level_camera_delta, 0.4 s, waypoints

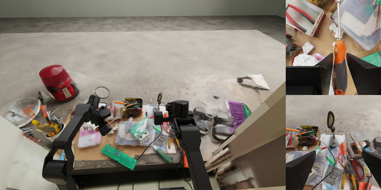R 144 561 405, -6 61 79, 100 2 6, 86. L -241 716 432, 18 95 24, 63 7 -77, 21. Camera 858, 0 72 70, 100 0 0

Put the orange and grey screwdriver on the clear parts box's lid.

R500500500 L585540555506557502495
